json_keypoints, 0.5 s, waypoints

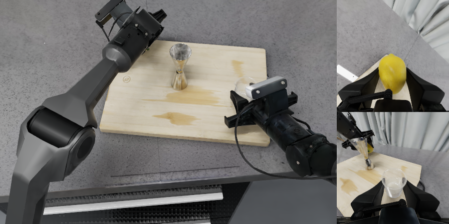R 336 -174 63, 88 29 -37, 31 -95 0, 44. L 522 61 58, 63 10 -77, 51 -80 32, 59. Camera -103 31 711, 53 -5 -85, -8 -100 0
{"right": {"points": [230.6, -208.7, 107.3, 326.3, -143.5, 62.6, 346.4, -203.9, 62.8]}, "left": {"points": [446.6, 49.2, 150.1, 542.3, 29.5, 70.1, 501.7, 92.5, 45.0]}}

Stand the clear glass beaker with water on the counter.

{"right": {"points": [229.2, -208.8, 123.3, 326.5, -149.3, 78.1, 342.7, -198.0, 78.1]}, "left": {"points": [443.5, 49.1, 178.7, 537.6, 32.5, 98.7, 503.8, 86.5, 76.3]}}
